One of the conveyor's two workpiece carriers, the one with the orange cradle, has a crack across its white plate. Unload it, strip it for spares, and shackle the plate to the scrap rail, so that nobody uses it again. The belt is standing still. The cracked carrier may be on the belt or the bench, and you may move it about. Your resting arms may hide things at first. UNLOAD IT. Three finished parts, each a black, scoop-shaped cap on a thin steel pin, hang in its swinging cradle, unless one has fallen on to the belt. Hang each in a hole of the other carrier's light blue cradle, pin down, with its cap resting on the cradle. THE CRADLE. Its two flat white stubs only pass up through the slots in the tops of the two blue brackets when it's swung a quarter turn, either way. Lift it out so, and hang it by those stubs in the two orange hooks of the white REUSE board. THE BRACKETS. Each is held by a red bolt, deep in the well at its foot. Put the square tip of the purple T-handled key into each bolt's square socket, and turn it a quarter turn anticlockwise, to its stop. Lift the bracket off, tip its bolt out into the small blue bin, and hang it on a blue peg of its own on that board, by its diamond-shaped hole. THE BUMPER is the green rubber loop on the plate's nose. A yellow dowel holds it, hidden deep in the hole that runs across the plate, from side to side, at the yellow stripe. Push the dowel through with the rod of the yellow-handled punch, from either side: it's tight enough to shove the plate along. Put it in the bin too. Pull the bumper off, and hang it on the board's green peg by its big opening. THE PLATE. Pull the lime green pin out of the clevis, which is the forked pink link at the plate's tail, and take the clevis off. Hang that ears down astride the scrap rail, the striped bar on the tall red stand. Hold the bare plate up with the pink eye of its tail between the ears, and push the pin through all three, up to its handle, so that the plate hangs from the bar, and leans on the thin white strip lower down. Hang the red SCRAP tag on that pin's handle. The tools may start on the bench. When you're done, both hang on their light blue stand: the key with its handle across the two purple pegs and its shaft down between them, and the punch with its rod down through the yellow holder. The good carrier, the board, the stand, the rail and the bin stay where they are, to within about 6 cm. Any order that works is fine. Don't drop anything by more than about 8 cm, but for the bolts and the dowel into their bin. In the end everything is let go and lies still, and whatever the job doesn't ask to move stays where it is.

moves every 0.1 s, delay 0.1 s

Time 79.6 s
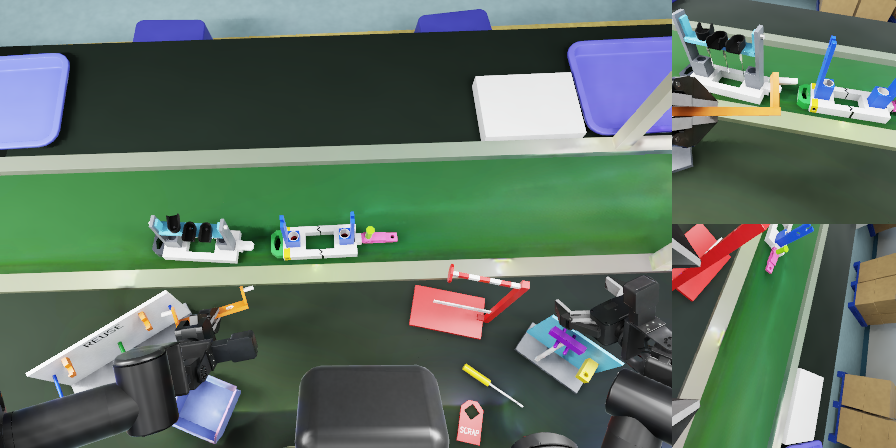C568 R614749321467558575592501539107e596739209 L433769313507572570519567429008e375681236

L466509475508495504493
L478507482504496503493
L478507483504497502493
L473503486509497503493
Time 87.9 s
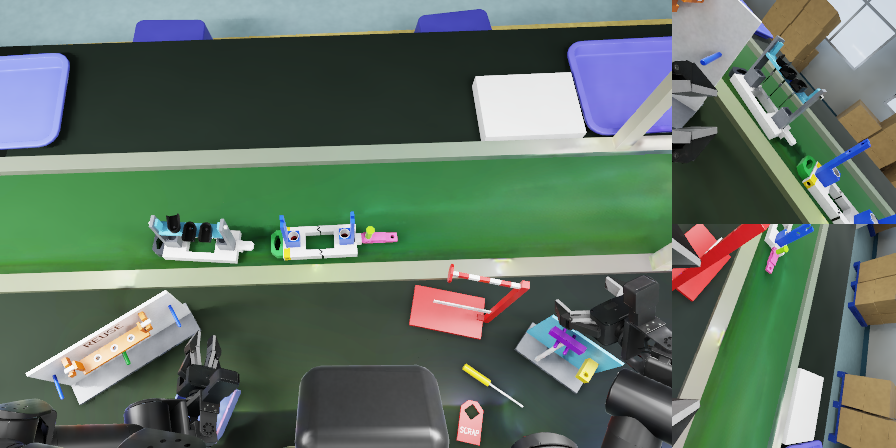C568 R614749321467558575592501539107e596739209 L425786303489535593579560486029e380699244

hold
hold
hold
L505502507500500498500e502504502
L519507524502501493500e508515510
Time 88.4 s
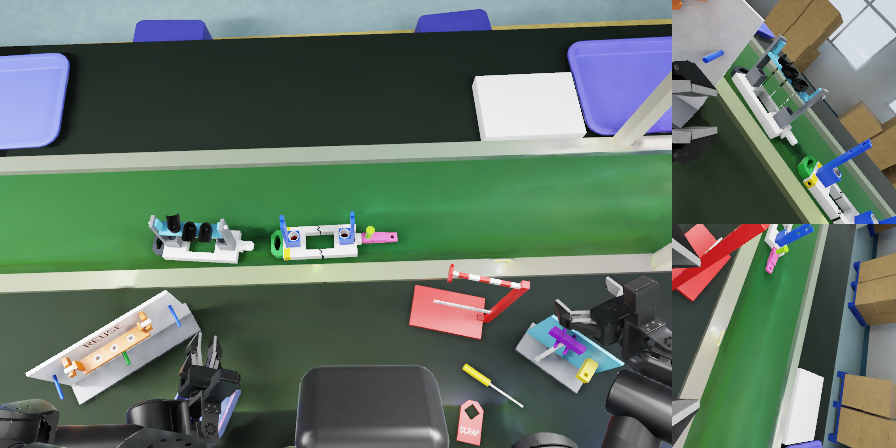C568 R614749321467558575592501539107e596739209 L426787303489536593579559487029e381701245

L539510545504501487500e518530519
L556510562506500482500e528542524
L566504572507498477500e537548524
L567499573507495474500e544549521
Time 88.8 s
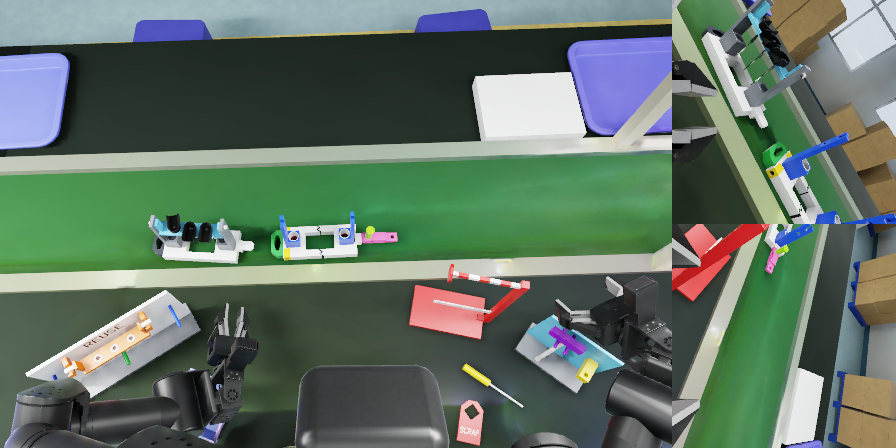C568 R614749321467558575592501539107e596739209 L446791327497531595592538490029e391715252

L560493568507493473500e548546516
L548491556505492475500e546538511
L532493541503492480500e538528506
L518496524502494487500e525517502
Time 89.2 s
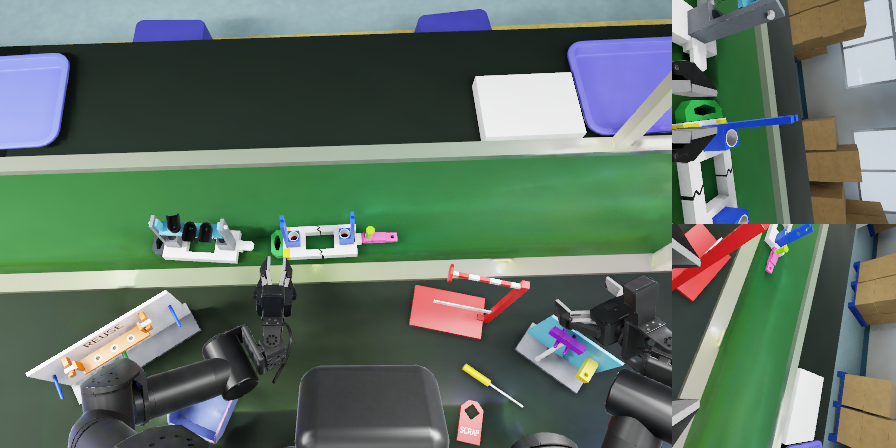C568 R614749321467558575592501539107e596739209 L466788352497524597600504502029e406730258

L506499508500497495500e511507500
hold
hold
hold
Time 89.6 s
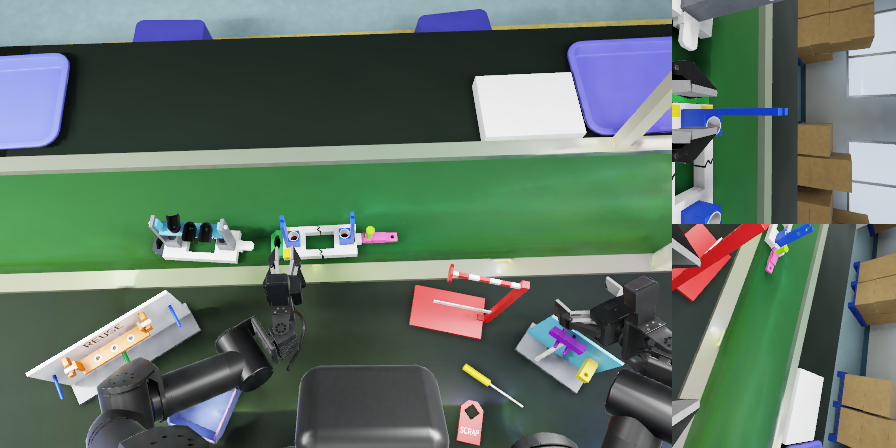C568 R614749321467558575592501539107e596739209 L467788354495525597600500505029e411733259

hold
L500504514
L500508527
L499505531
L499503529
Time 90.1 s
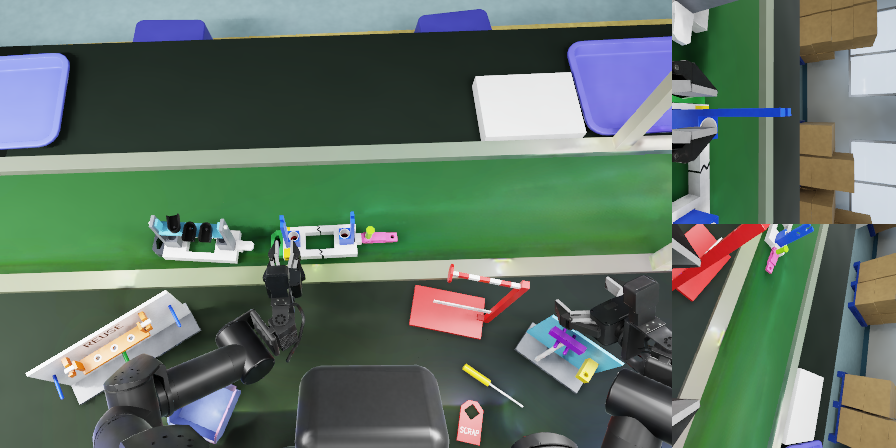C568 R614749321467558575592501539107e596739209 L467791361496525597600500504029e414734261

L500502519
L500500510
L501500504
L500499502
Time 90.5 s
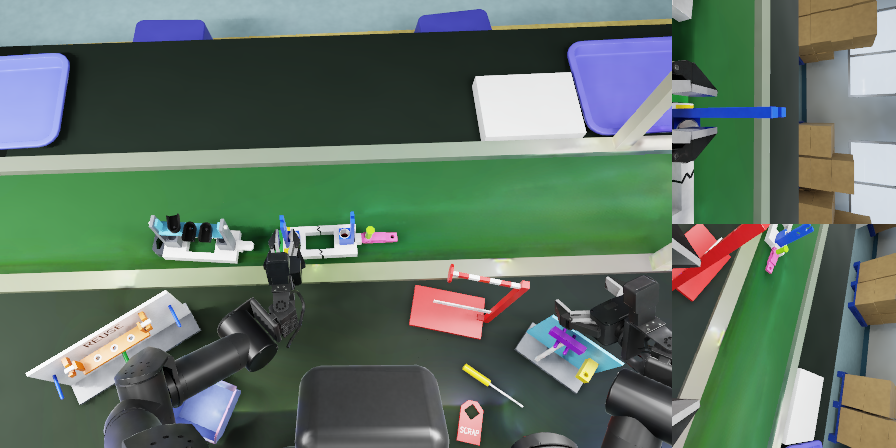C568 R614749321467558575592501539107e596739209 L467792366495525597600500505029e417735264

L501499501501500500471
L501499501501500500471
L501499501500500500482
L500500500500500500493
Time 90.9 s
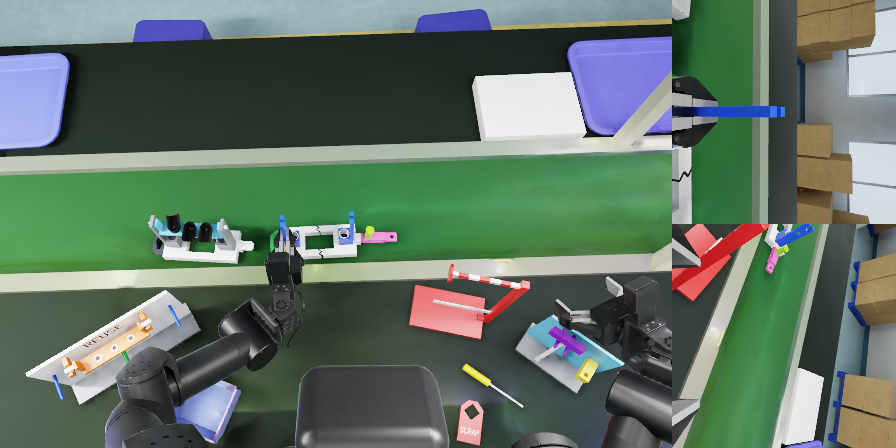C568 R614749321467558575592501539107e596739209 L467792367495524597600500505008e418735264

L500499500500500500493
L500499500500500500493
L500489500
L500479500
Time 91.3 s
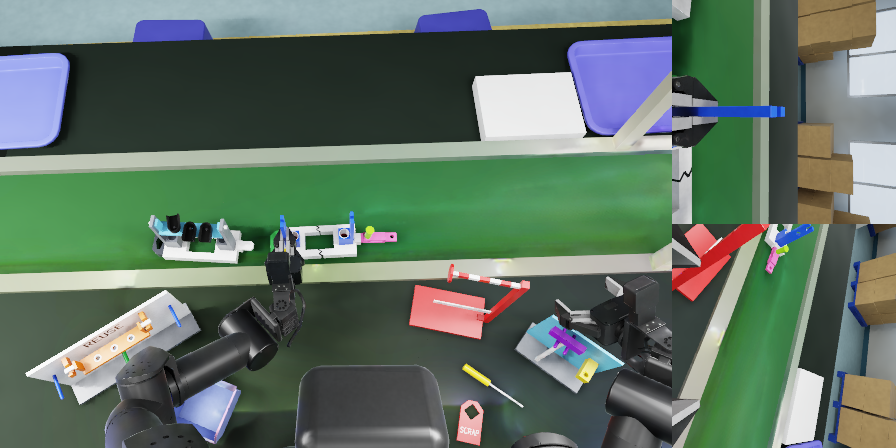C568 R614749321467558575592501539107e596739209 L467791366495526596600501505008e416734264

L501471502
L501467504
L503473505503501498493
L503483506503501498492
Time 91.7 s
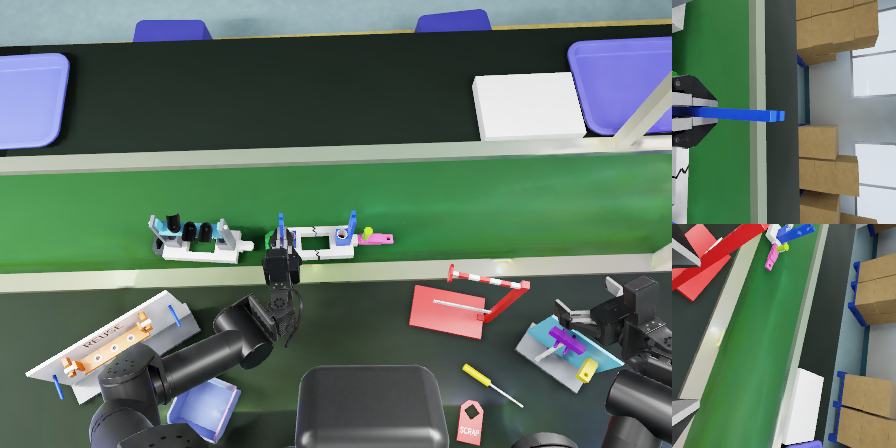C568 R614749321467558575592501539107e596739209 L466785365495527596600502505009e412731264

L502489505
L502489505
L503489505502500498491
L503489505503500498491
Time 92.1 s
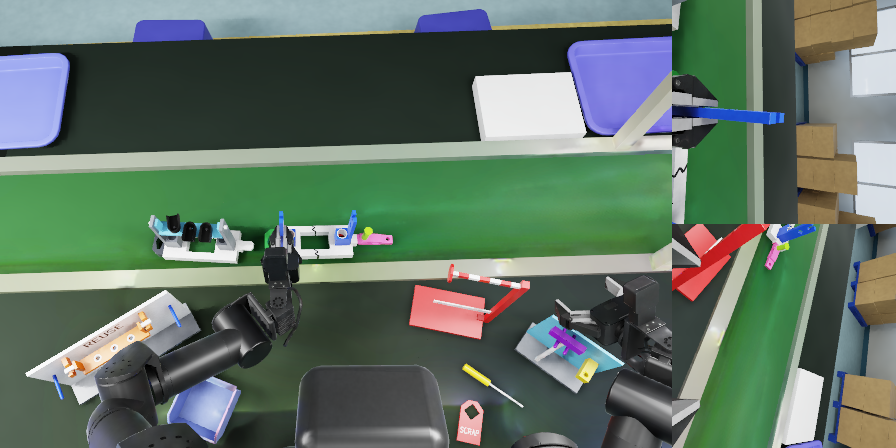C568 R614749321467558575592501539107e596739209 L466784365495527596600502505010e411730264

L502491504
L501495503
L501498501
hold
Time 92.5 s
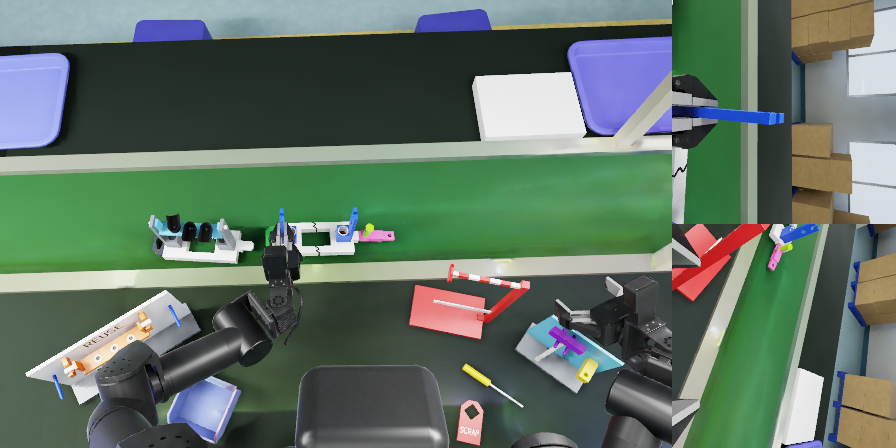C568 R614749321467558575592501539107e596739209 L466782366495525597600500505010e411730264

hold
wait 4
L507500488500503500491
L514499477500507500491
L518502469499509500491
